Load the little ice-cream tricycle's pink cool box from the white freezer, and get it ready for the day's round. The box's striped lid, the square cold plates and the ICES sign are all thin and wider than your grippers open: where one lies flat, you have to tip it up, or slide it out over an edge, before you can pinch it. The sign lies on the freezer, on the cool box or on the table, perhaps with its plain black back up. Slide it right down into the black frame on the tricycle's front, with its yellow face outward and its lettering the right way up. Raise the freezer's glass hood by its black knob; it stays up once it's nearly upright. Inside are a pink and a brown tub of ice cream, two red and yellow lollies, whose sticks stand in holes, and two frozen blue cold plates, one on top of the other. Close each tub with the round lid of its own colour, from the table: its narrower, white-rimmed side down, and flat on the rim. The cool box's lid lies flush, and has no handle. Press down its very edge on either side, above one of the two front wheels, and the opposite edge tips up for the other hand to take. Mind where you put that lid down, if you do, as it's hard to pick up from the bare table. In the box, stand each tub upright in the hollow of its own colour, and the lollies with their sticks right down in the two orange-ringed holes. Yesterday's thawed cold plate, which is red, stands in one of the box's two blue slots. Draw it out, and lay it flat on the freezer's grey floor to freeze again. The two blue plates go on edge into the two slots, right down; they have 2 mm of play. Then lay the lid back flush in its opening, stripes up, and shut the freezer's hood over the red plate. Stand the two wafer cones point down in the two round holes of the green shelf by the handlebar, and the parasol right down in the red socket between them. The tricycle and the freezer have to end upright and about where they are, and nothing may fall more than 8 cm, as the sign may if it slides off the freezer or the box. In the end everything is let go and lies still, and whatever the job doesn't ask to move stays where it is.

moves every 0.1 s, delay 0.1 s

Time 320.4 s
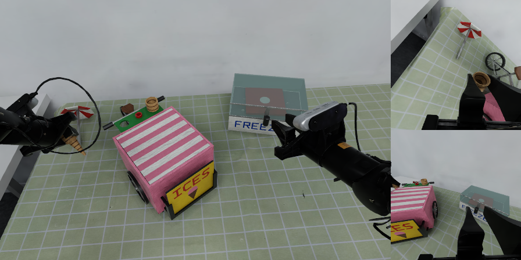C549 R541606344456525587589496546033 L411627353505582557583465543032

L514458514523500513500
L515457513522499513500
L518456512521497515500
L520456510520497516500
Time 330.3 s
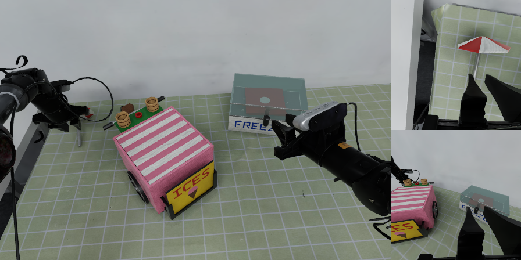C549 R541606344456525587589496546033 L398643375492597523598504518029

L502498502
L502497502
L502496502
L503497502
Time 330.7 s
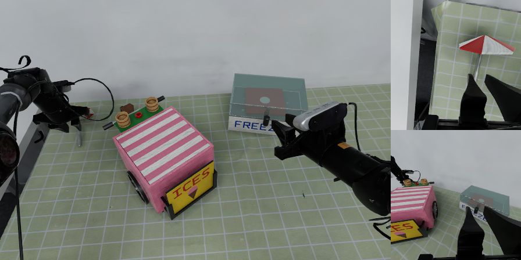C549 R541606344456525587589496546033 L397643375491597522598505518029

L502497501
L502497501
L501498501
hold
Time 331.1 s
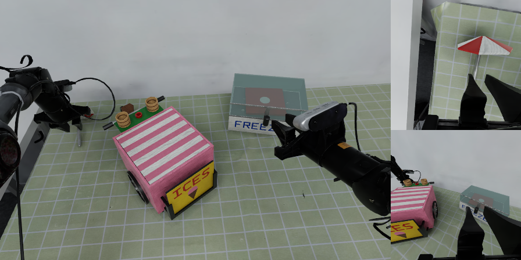C549 R541606344456525587589496546033 L398643376491597522598505518029

hold
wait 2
L499505504
L500510508499499499500
L500513509
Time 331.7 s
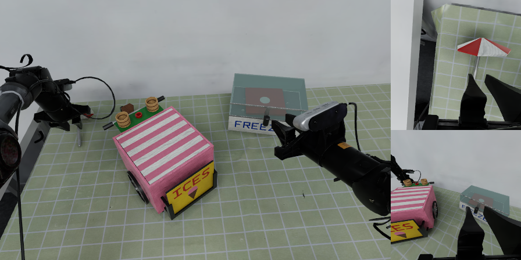C549 R541606344456525587589496546033 L398643377491597523598505518029

L500512505
L501512502498499499500
L500511502
L500511502
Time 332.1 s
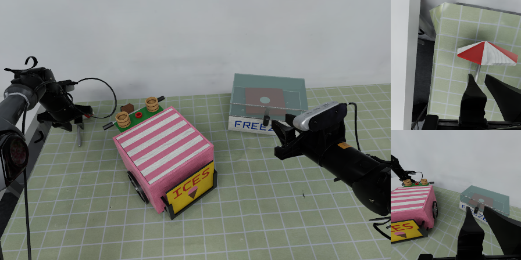C549 R541606344456525587589496546033 L398646379491597522598505519029

L500512502498499499500
L501511502
L501510501
L501509500
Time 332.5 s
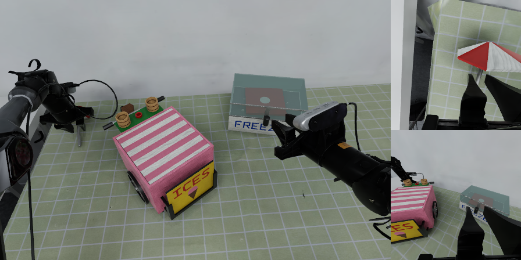C549 R541606344456525587589496546033 L398649379491598520598505520029

L500507500499500500494
L500505501499500500494
L500504501499500500488
L500503500499500500488
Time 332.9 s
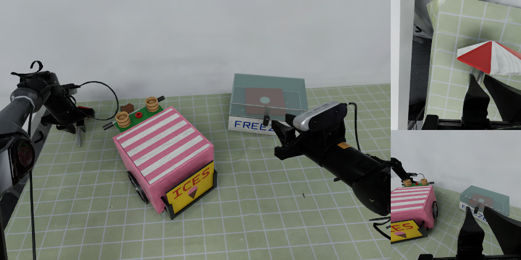C549 R541606344456525587589496546033 L398650380491598520598505520022

L500503499499500500489
L500503499499500500492
L501503499500500500494
L501502499500500500495
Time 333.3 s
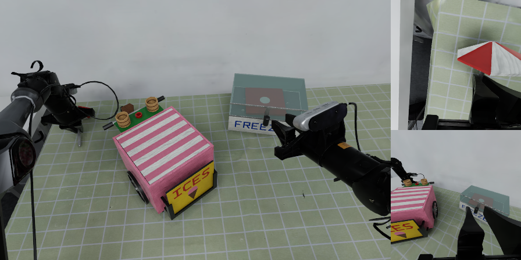C549 R541606344456525587589496546033 L398650380491598519598505520008

L501502499500501500495
L501502499500501500495
L501502499500501500504
L501502499
L501502500
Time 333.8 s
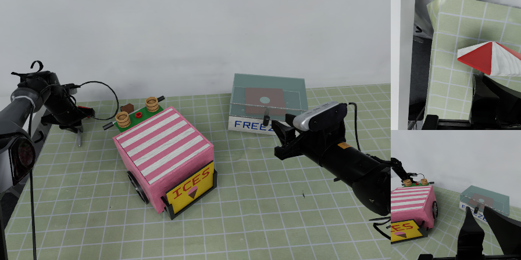C549 R541606344456525587589496546033 L398650380491598520598505520008

L500502500
L500502499
L500502499
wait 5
L500487496502500500500
L501473492506499501500
L503463492513501499500
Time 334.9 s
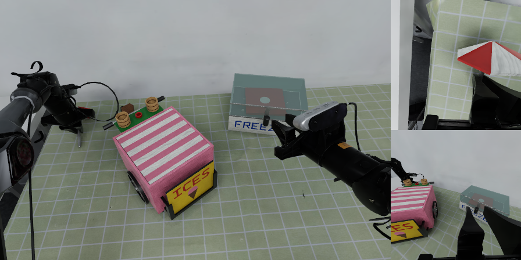C549 R541606344456525587589496546033 L398650378491598519598505519008

L503454498521502498500
L509449506528503498500
L512448508530502498500
L518448509530501498500
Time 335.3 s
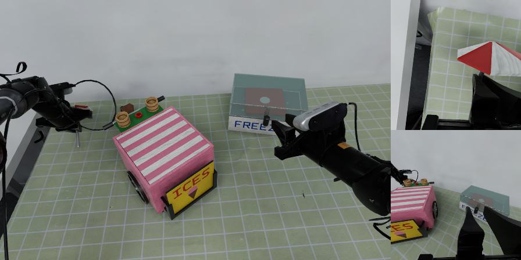C549 R541606344456525587589496546033 L402641374495593535599500516008

L522447510530501499500
L526446510530500500500
L531445511531500501500
L534443510530498502500
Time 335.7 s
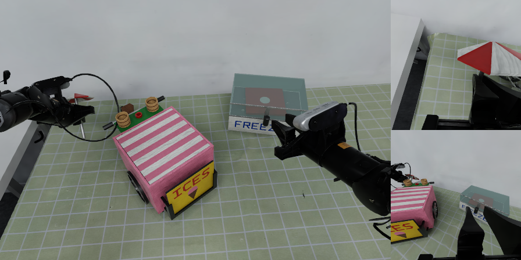C549 R541606344456525587589496546033 L410631375497580560599493513008

L535441509530497503500
L539439507530495503500
L541438506530495504500
L543439502529493505500
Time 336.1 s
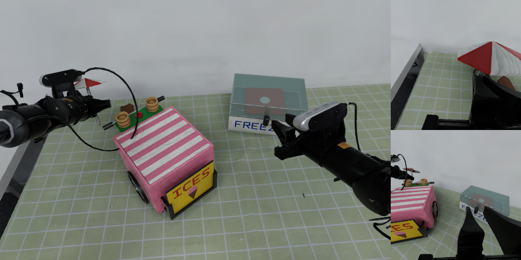C549 R541606344456525587589496546033 L424618376495560580599493511008

L545440498528491506500
L541449493524490506500
L536457489520489505500
L529465487516489504500
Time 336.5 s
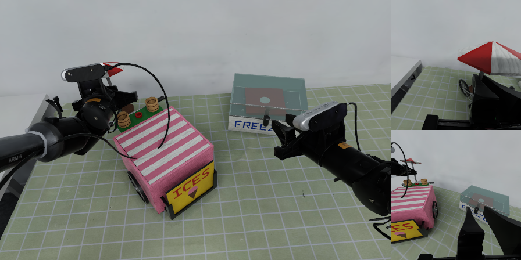C549 R541606344456525587589496546033 L440605375486537592599497516008

L518471490513492503500
L513482489510493502500
L511490489507494502500
L509494489506494501500
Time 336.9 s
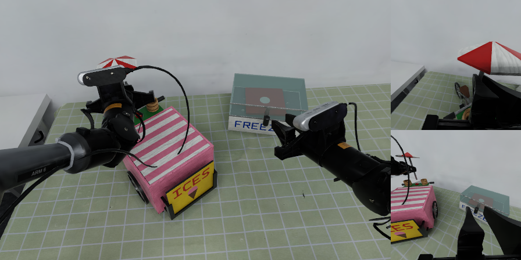C549 R541606344456525587589496546033 L448600371478525594597500523008

L509494490505495501500
L507493492505495500500
L505492494505496500500
L504492495505496500500
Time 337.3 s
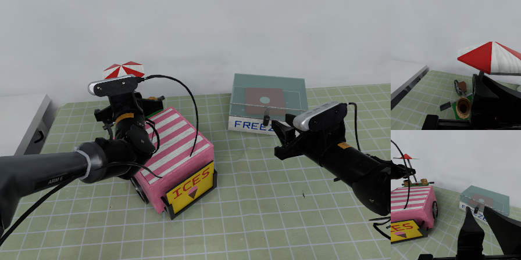C549 R541606344456525587589496546033 L452601366473521594596502527008

L504492496504496500500
L504493496504497499500
L504493496504497499500
L502491498504497499500
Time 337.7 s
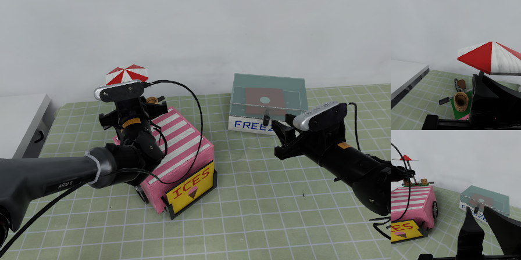C549 R541606344456525587589496546033 L454602364471520594596504529008

L501491499503498499500
L499490501503498498500
L499490502503499498500
L499490502503499498500
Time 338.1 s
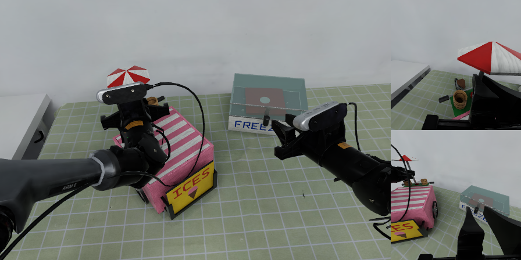C549 R541606344456525587589496546033 L454602364470519593595504530008

L499490502503499498500
L499491502503499498500
L500491502503499498500
L500493501
L500495501
L500498500
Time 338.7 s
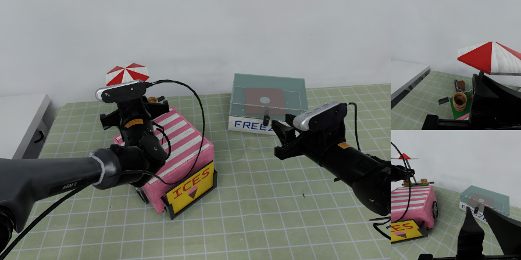C549 R541606344456525587589496546033 L454601364469517594595503531008

hold
hold
hold
L500502500
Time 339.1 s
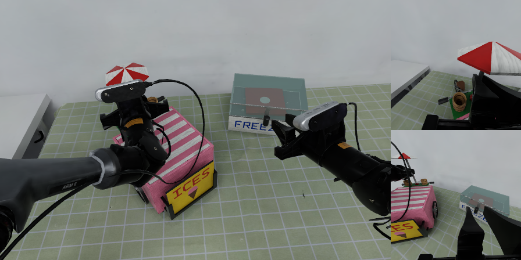C549 R541606344456525587589496546033 L454600364469517594595502531008

L500504501501500501500
L500507501
L500510501
L501512501
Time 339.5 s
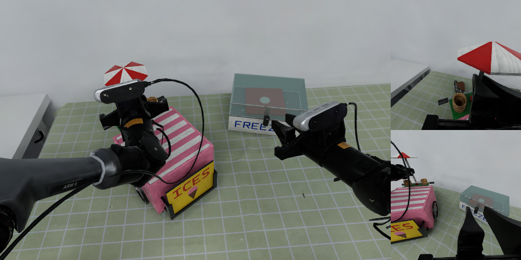C549 R541606344456525587589496546033 L454600364469516594595500532008

L500513501
L500515500498501503500
L499516500498501503500
L499516500498501502500
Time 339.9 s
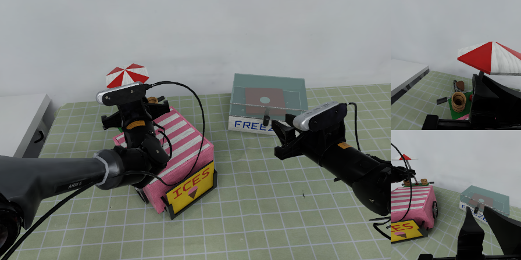C549 R541606344456525587589496546033 L454602365469515594595500531008

L499516500
L500516500
L500519500498501502500
L501522500497501502500
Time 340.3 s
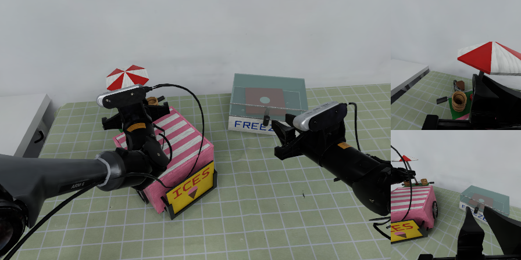C549 R541606344456525587589496546033 L454602364469514594595499532008

L501522500496501502500
L500500500500500500500
hold
L500503500
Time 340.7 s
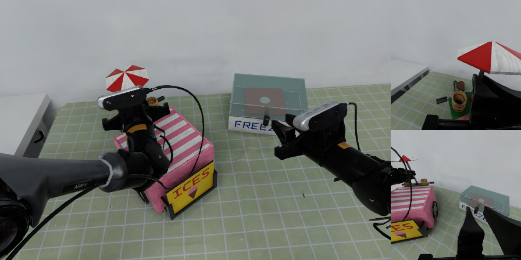C549 R541606344456525587589496546033 L454602364468512594595498532008

L500503500
L500502500496501501500
L500502500493502502500
L500503500494501502500
L500504500496501502500
L499506501
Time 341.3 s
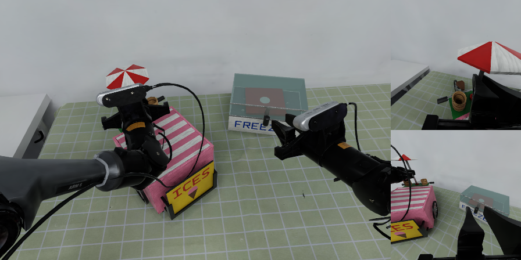C549 R541606344456525587589496546033 L454602364469515594595500531008

L499507501
L500509501
L500511501
L500510501
L500510501
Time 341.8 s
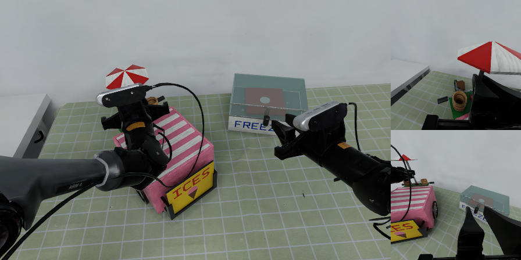C549 R541606344456525587589496546033 L454602364469515594595500532008

L500509501
L500509501
L500509501
L500509501
L500507500
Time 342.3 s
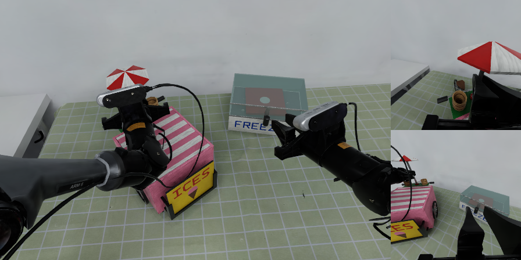C549 R541606344456525587589496546033 L454603364469515594595500532008

L500505500
L500504500
L500503500
hold
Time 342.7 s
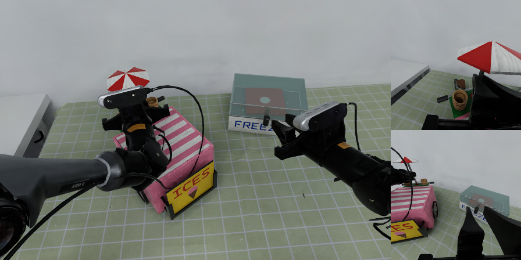C549 R541606344456525587589496546033 L454604364469516594595502531008

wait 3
L500503500
L500506500
L500506499
L500506499
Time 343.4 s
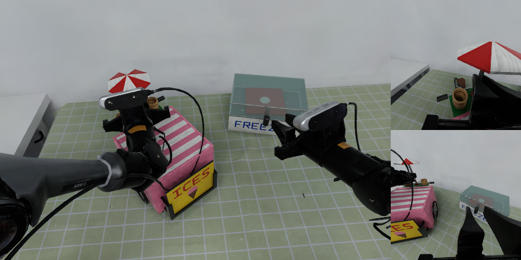C549 R541606344456525587589496546033 L454606364470517594595502531008

L500506500
L499506500
L499506499
L499505499
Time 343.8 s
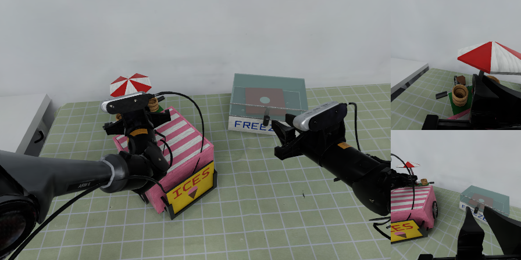C549 R541606344456525587589496546033 L454608364470518594595502530008

L499504499
L499505499
L499505499
L499504499
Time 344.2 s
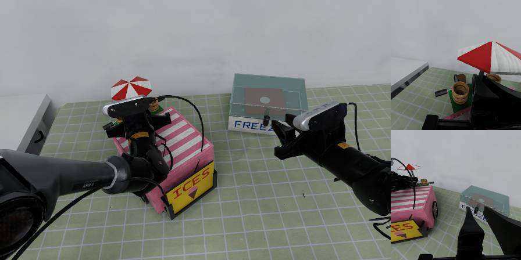C549 R541606344456525587589496546033 L454611364470518594595502530008

L499502499
hold
hold
hold
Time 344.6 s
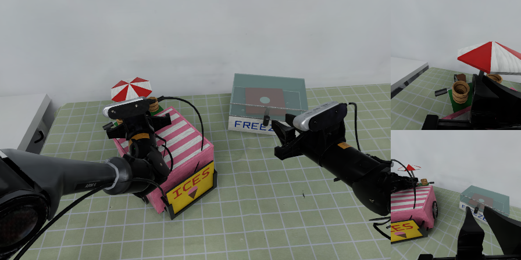C549 R541606344456525587589496546033 L454611364470516594595501530008

hold
hold
hold
hold
hold
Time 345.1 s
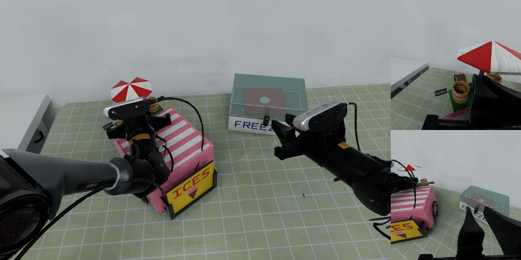C549 R541606344456525587589496546033 L454611364469516594595501531008

L499501500500500500514
L500501500500500500509
hold
L501497501
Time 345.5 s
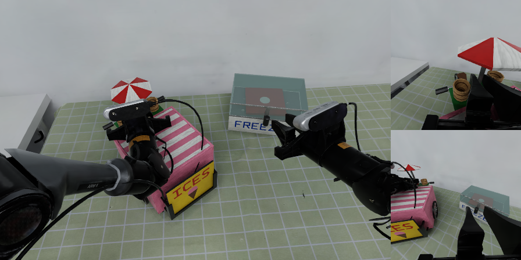C549 R541606344456525587589496546033 L454613364469517594595503531017

L500496501
L500496501
L503495492
L506493483
L508492474501502499500
L510492469501503499500
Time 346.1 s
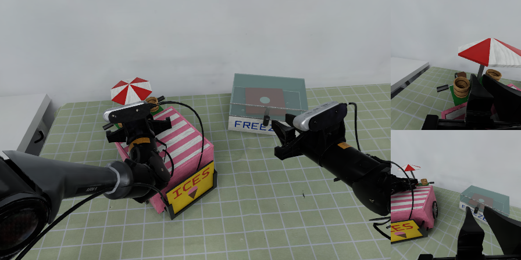C549 R541606344456525587589496546033 L454612361470516594595502530017

L510491468501506499500
L510490469501507499500
L509491473500507499500
L507492482501505500500
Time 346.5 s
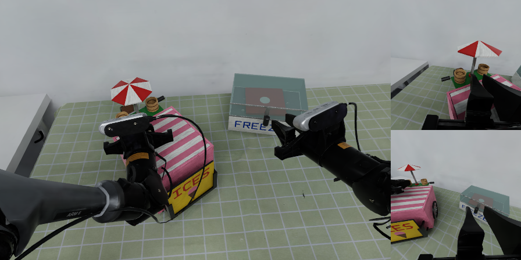C549 R541606344456525587589496546033 L457609350476516596597502524017

L507492486501505500500
L506492487501506500500
L506491488500506500500
L506492490500505500500
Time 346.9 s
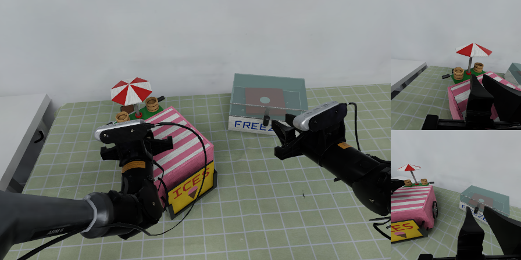C549 R541606344456525587589496546033 L458607347480516597598502520017

L507494491499505500500
L507497491499506501500
L507498491499506501500
L507498491499505501500
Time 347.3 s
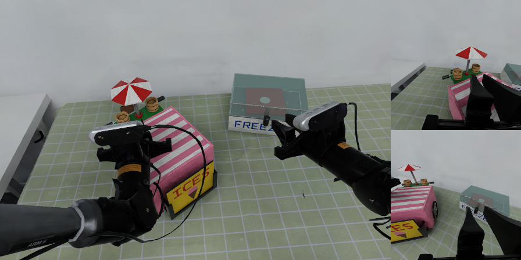C549 R541606344456525587589496546033 L459605344484515598599501516017

L507498494499504500500
L506500496499503500500
L504501498
L504501498
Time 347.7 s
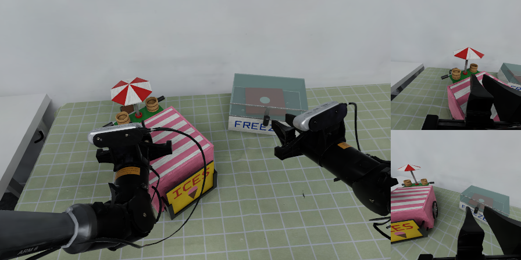C549 R541606344456525587589496546033 L460604343486515598599500514017

L504501498
L504501498
L503501499
L502500499
hold
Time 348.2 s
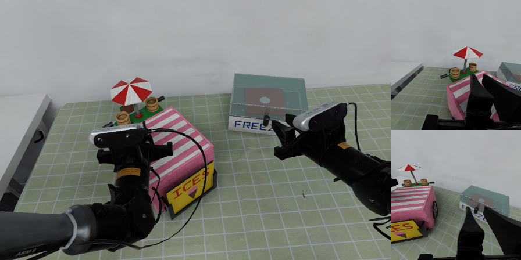C549 R541606344456525587589496546033 L460604342487516598599501513017

hold
hold
hold
hold
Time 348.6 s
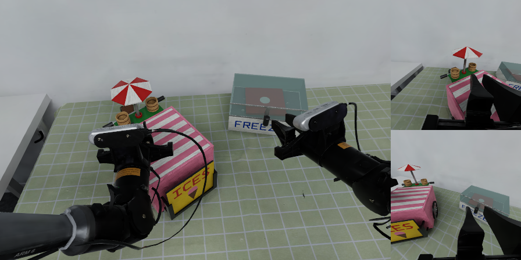C549 R541606344456525587589496546033 L461604342487516598599501513017

hold
hold
hold
hold
